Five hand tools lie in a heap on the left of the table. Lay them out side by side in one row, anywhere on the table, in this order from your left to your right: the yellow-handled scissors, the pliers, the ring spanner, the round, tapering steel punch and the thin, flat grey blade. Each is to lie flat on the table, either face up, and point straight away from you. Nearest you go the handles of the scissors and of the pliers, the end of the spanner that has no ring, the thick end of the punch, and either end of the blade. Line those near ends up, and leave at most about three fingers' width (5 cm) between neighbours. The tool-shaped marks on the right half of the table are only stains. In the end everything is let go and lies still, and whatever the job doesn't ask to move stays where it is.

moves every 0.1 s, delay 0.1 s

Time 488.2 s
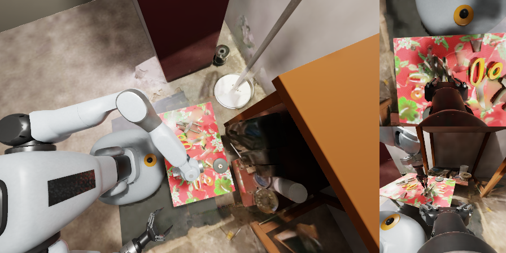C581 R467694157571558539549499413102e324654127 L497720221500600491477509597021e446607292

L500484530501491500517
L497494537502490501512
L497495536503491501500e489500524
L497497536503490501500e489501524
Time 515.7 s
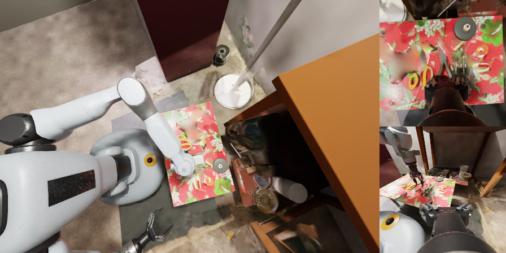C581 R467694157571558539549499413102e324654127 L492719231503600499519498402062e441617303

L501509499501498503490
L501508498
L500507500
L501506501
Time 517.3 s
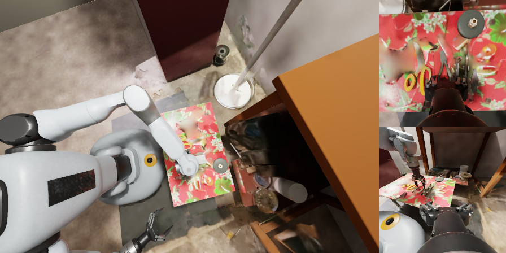C581 R467694157571558539549499413102e324654127 L493725231500600500522500402071e441621302

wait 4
L500482500498501495500
L500463500496501491500
L495452504494500490531
L489450506494501491531
L483451509495501492522
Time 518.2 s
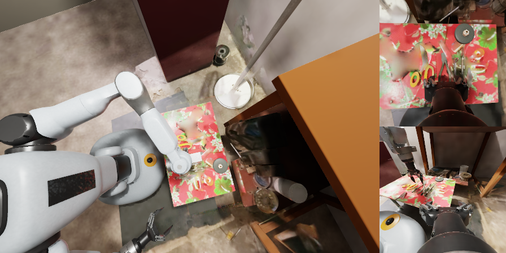C581 R467694157571558539549499413102e324654127 L491709234513599494521492403096e436615312

L482450510495501492506e476472535
L488470505497501496500e485481520
L496489501
hold
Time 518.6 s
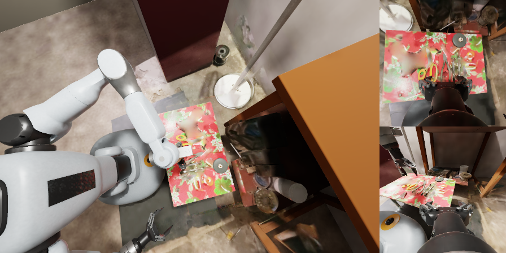C581 R467694157571558539549499413102e324654127 L486696236519598490520486403102e429608322

hold
hold
hold
hold
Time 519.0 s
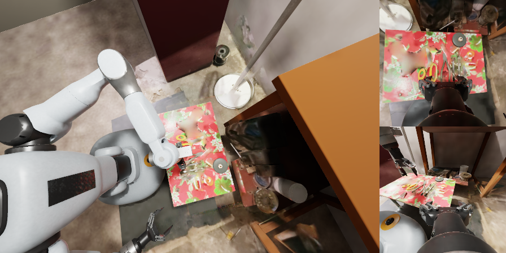C581 R467694157571558539549499413102e324654127 L486696236519598490520486403102e430608321

hold
hold
hold
hold
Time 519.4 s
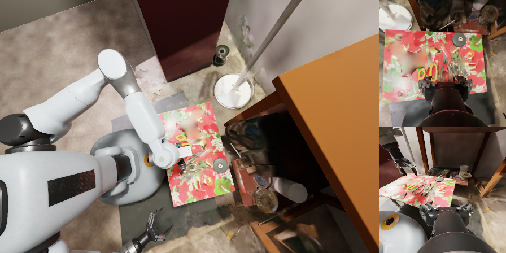C581 R467694157571558539549499413102e324654127 L486696236519598490520486403102e430608321

hold
hold
hold
hold
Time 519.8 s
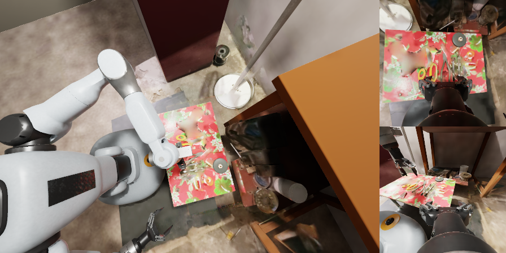C581 R467694157571558539549499413102e324654127 L486696236519598490520486403102e430608321

done
